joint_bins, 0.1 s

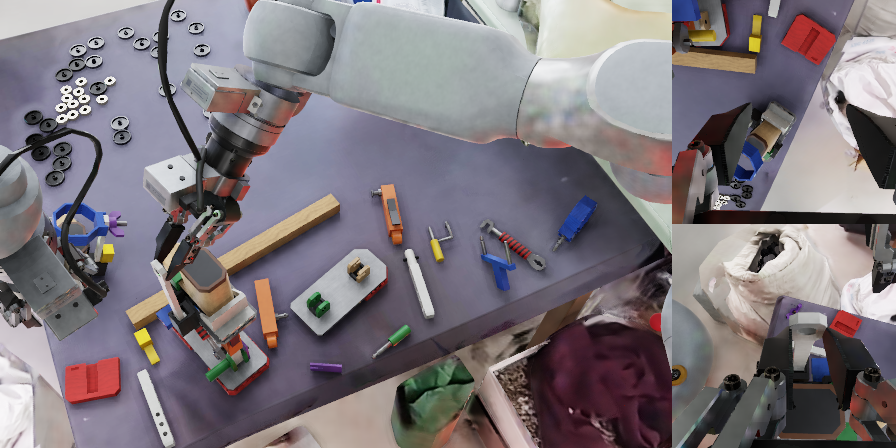R joints 39 69 -82 59 64 -4 -72, 545 64 340, -23 66 -71, 95 31 -1, 22. L joints -52 -58 93 -83 -1 -29 64, 587 195 271, 18 5 -98, -29 96 0, 64. Camera 107 52 1030, 50 -23 -84, -42 -91 0

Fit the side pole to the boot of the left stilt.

129 129 124 128 131 131 130 23 128 128 128 128 128 128 128 164
